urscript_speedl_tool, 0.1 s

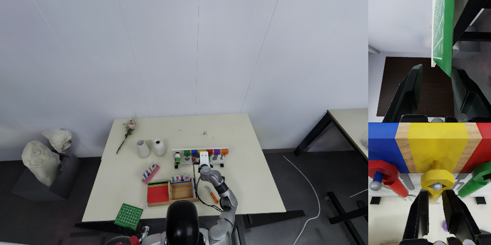R 82 929 489, -3 57 82, 100 1 3, 14. L -355 1073 140, -74 1 67, 2 100 0, 35. Camera 1076, -2 76 65, 100 3 0

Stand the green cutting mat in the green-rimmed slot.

speedl(in_tool([0.000, 0.000, 0.000, 0.00, 0.00, 0.00]), a=5) # right
rq_move(255) # right
speedl(in_tool([0.031, -0.004, 0.018, 0.00, 0.00, 0.00]), a=5) # left
rq_move(148) # left
